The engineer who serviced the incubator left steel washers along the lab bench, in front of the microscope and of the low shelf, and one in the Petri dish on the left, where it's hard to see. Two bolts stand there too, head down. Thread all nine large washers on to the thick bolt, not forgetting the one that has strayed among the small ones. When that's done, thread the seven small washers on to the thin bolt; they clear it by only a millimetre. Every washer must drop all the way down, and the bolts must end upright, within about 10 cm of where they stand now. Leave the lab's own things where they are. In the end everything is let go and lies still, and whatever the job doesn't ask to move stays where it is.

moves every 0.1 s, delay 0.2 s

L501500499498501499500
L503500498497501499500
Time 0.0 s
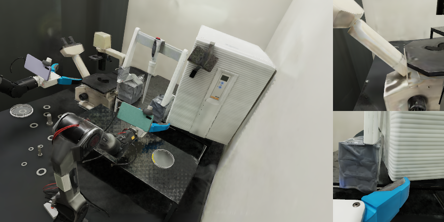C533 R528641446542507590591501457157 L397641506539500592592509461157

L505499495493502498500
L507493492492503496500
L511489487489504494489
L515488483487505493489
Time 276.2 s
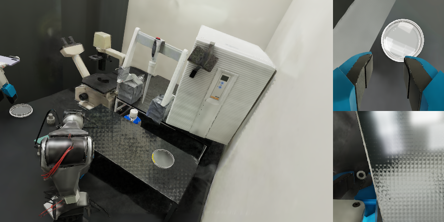C533 R455694375501600498563501577024 L341672451499595531600501499044

R497504499
R497504500
R497504500
R497504500500500501494
R497504499500500501494
R498504500500500500491
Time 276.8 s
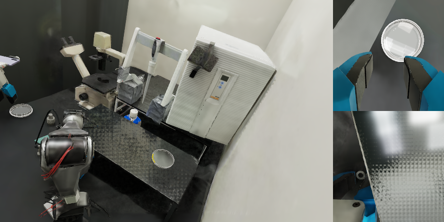C533 R455695375501600499564500577019 L341672451499595531600501499044

R499504500500500500493
R499504500500500500492
R499504501500500500492
R499504501
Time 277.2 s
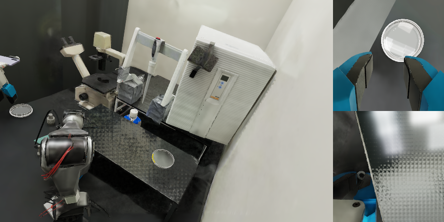C533 R455695375501600498563501577016 L341672451499595531600501499044

R499504501
R499504501
R499502500
R499499501
R498497501
R498495501
R494490503501501501490
R491486505502501502490
R484480510505502504490
R479477513506502506490
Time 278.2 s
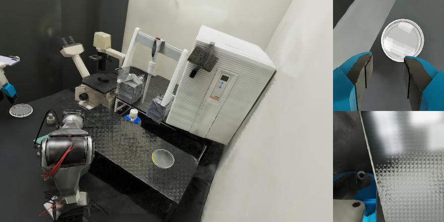C533 R454694375500600499564501577016 L341672451499595531600501499045

R471474517509504508490
R466473520510504510490
R462473522512505512490
R459473525513506513490
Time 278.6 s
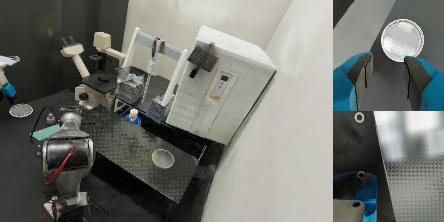C533 R448690378495600504565501576016 L341672451499595531600501499045

R466477523512505511490
R464477523512505512490
R462477524513505513490
R462478523513505513490
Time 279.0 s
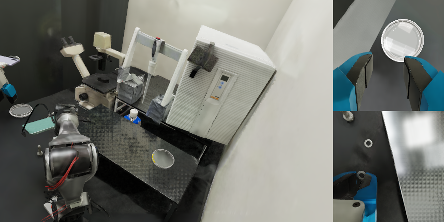C533 R437685383484598514569501573016 L341672451499595531600501499045

R463480521511505512490
R467483517509504510490
R471484516508504508490
R477486514508503507490
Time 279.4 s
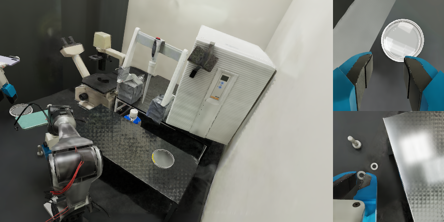C533 R425680388474593525572502569016 L341672451499595531600501499045

R487489512506502504490
R489491510505501503490
R490491509504501503490
R489491509504501503490
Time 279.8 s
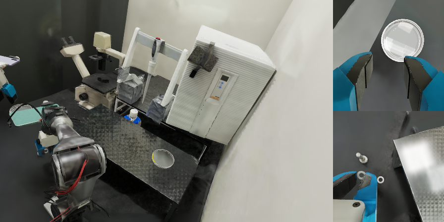C533 R418678391468590531574503567016 L341672451499595531600501499045

R490492509504501502490
R491493509504500502490
R491493509504500501490
R490493508503500501490
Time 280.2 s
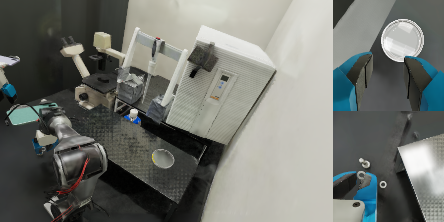C533 R415678392466588533574504567016 L341672451499595531600501499045

R492494507
R494492508503501501490
R495490509504500501490
R496489509504500501490
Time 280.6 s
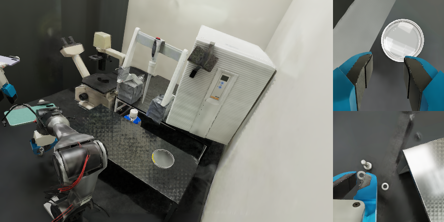C533 R413679391467589532575504567016 L341672451499595531600501499045

R496489509504500501490
R496489509503500501490
R496490508503500501490
R498493505
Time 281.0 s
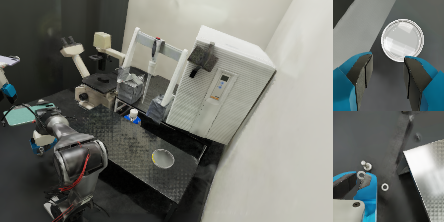C533 R413678392467588534575503566016 L341672451499595531600501499045

R500497502
hold
hold
hold
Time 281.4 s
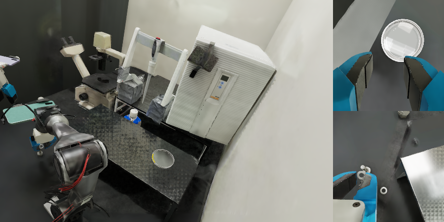C533 R412676394466587535575502567016 L341672451499595531600501499045

R497500502
R494502504
R492503505
R492505506
R495505504
R496505504
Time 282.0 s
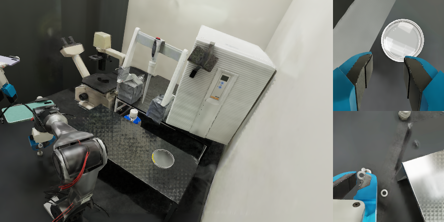C533 R410677395466587535575502567016 L341672451499595531600501499045

R496505503
R496506503
R496505503
R497505503
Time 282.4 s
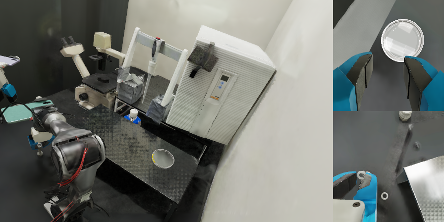C533 R409678396466587535575502567016 L341672451499595531600501499045

R497504503
R498504503
R498504502
R499503502
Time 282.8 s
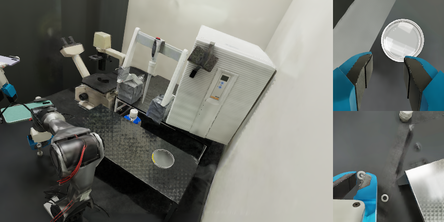C533 R408678396466587535575502567016 L341672451499595531600501499045

R499503502
R500503501
R500503501
R500503500
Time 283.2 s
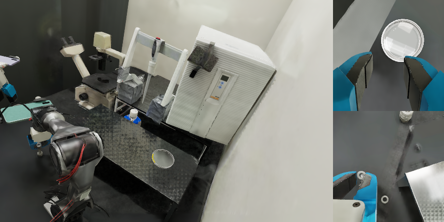C533 R408679397466587536575502567016 L341672451499595531600501499045

R500503500
R501502500
hold
hold
hold
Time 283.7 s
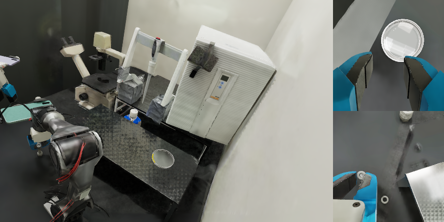C533 R408679397466587535575502567016 L341672451499595531600501499045

R500501499
R500502499499500500490
R500502499497500498490
R500502499496500497490
R501502498495500496490
R502503497494500495490
R503503496493500494490
R503503495492500494490
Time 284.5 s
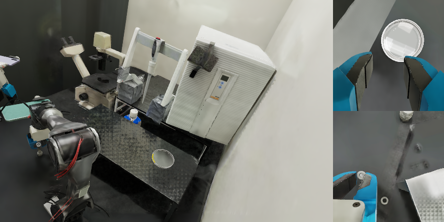C533 R407680398469589532575502566016 L341672451499595531600501499045

R504503494492500494490
R504503494491499493490
R504503494491500493490
R504503494491500493490
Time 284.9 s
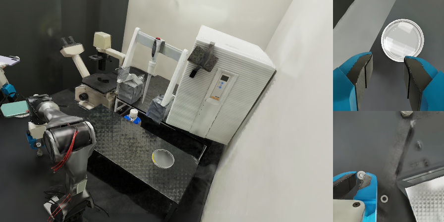C533 R407680398475593526575501567016 L341672451499595531600501499045

R505504493490500492490
R505505492489500492490
R505506492489500492490
R506507491489500491490
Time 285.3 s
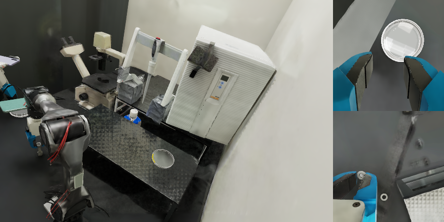C533 R406680399481596519575501566016 L341672451499595531600501499045

R507507490491500493490
R508506489493500495490
R508506488495500497490
R508506488495500497490
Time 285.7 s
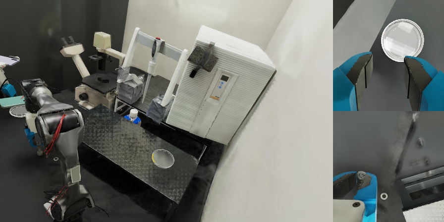C533 R406680400486598514575501566016 L341672451499595531600501499045

R508506488495500497490
R508506488496500497490
R506506490496500498490
R505505492497500498490
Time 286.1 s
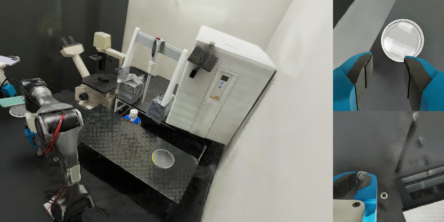C533 R406680399487598513575501566016 L341672451499595531600501499045

R504505493497500499490
R503505494
R500503497
R497497504
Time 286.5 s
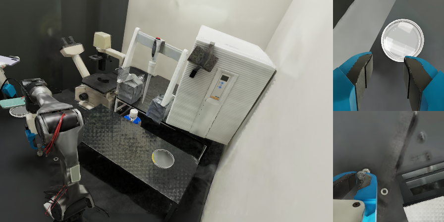C533 R408681397489599510575502566016 L341672451499595531600501499045

R496494507503500502490
R496495507503500501490
R497495507503500501490
R497495506
R497495505
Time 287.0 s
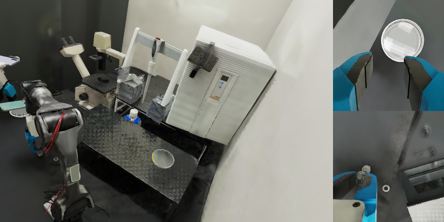C533 R409683395490599508575503566016 L341672451499595531600501499045

R498496503
R499497503
R500498503
R500499502
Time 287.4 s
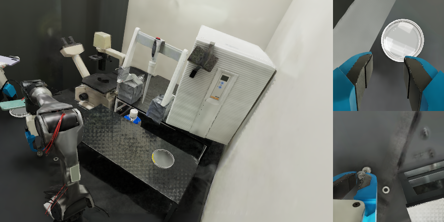C533 R408682396489599509575502566016 L341672451499595531600501499045

hold
hold
hold
hold
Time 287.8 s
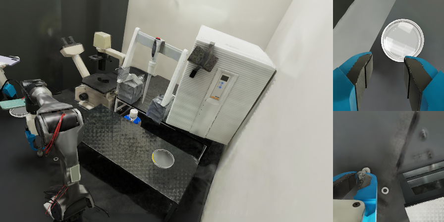C533 R408682397489599510575502566016 L341672451499595531600501499045

R500501499498500499490
R500502499497500498490
R501506498495500496490
R503510496494499495490
R504512495495499496490
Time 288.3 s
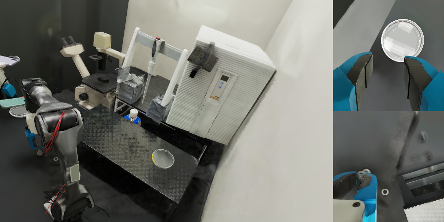C533 R407681398489599509575502566016 L341672451499595531600501499045

R504512494496500497490
R503511494497500498490
R503511495
R503510495
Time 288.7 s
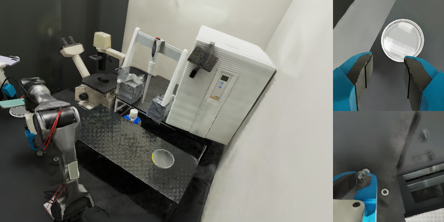C533 R407683398492599507575502566016 L341672451499595531600501499045

R503509496
R503509495498499499514
R503508495498499499506
R503508495498500499508
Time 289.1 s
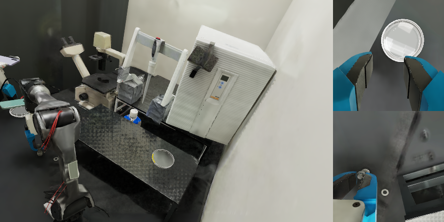C533 R407684398492599506575502566018 L341672451499595531600501499045

R503507495
R502504495
R501501497
R502498496
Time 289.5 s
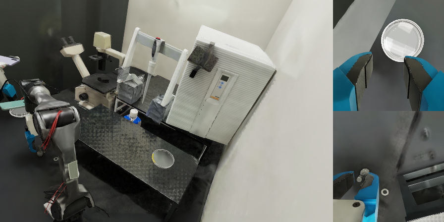C533 R408685397493600506575502566026 L341672451499595531600501499045

R503497494
R507494490
R511492486
R514490484499497499500
R515490484499494499500
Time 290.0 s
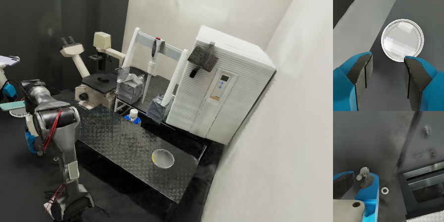C533 R409684396493600506575502566026 L341672451499595531600501499045

R514492486499488498500
R512494489500483498500
R511495491500479497500
R510496491500477497500
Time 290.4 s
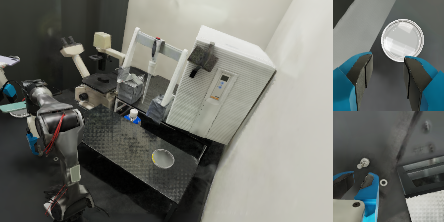C533 R412682393494600505570501572026 L341672451499595531600501499045

R509496491500476497500
R509497491500475498500
R509498492500475498500
R509498493500475498500
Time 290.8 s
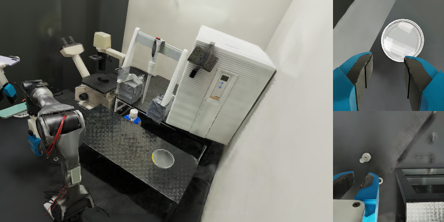C533 R415681392495600505547498588026 L341672451499595531600501499045

R509499494500475498500
R509499495500475497500
R508500496500475497500
R508500496500475498500
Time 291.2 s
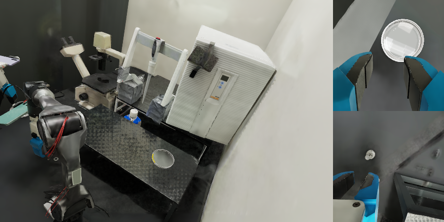C533 R416682391496600505521496598026 L341672451499595531600501499045

R508501496500475498500
R508501496500475498500
R508501497500475497500
R508501498500475497500
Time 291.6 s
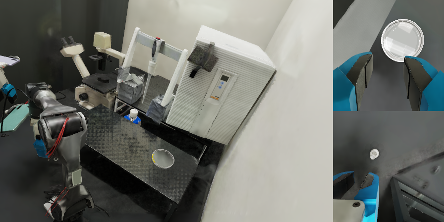C533 R418683392497600505493495600026 L341672451499595531600501499045

R507502499500475498500
R507502499499475498500
R507503499499475498500
R507503499499475497500
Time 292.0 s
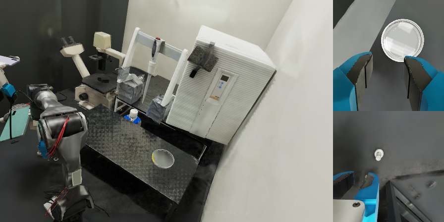C533 R419684392498600505466494594026 L341672451499595531600501499045

R507505499499476497500
R507507499499476497500
R508509501498482497500
R508511502497489497500
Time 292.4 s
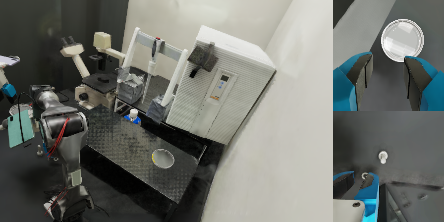C533 R420685393499600506442495581026 L341672451499595531600501499045

R507510503497494498500
R505509503497496498500
R502505502498497499500
R501504502
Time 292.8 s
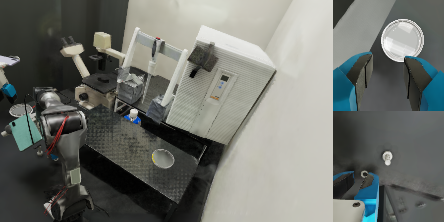C533 R423688394501600503434498575026 L341672451499595531600501499045

R500504504498499500500
R500505504
R499504504
R498500503
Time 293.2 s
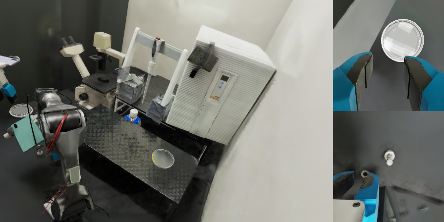C533 R424691394503600501433501574026 L341672451499595531600501499045

R497498503
R496498503
R496498503
R497498503
R497498503
R498498503
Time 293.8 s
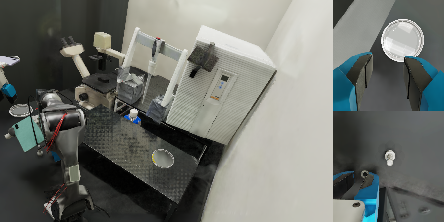C533 R424691395503600500433502574026 L341672451499595531600501499045

R499499502
hold
hold
hold
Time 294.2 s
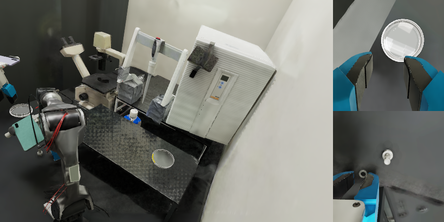C533 R423691395502600501433501574026 L341672451499595531600501499045

R500503500
R500505500
R501506500499500499500
R502508499
R502508498
R502507499
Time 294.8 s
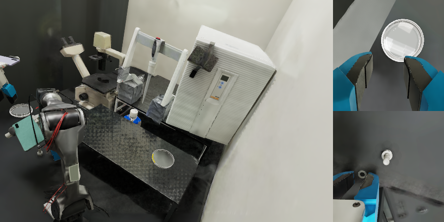C533 R423692395503600500433502574026 L341672451499595531600501499045

R502507498
R503508497
R503510496
R503511495
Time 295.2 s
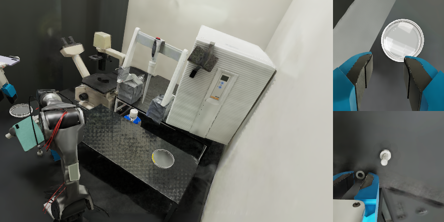C533 R423693396502600501433501574026 L341672451499595531600501499045

R503510495
R503509495
R503509495499500499494
R503509495499500499494
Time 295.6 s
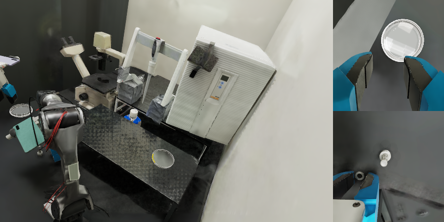C533 R423694396502600501433501574026 L341672451499595531600501499045

R504509494
R505509493
R505508493
R505508493
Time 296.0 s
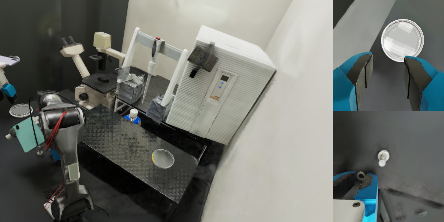C533 R422694397502600502433500574021 L341672451499595531600501499045

R505508493498500498495
R505508493498500498495
R504508494498500498491
R504508495499500499493
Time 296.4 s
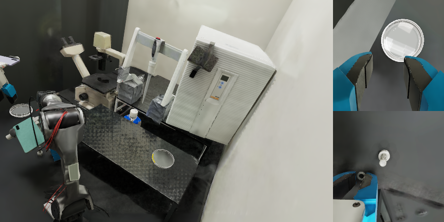C533 R422694397502600501433500574018 L341672451499595531600501499045

R504508495499500499491
R503508495499500499492
R503508495
R503508495
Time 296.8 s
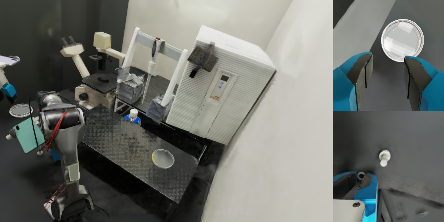C533 R423694396502600502433500574016 L341672451499595531600501499045

R503508495
R503504495
R503499495
R503499495
R503500495
R503500496
R503500496
R503500496
R503500496
R503500496
R502500496
R502500496
R503500497
R503500497
R502500498
hold
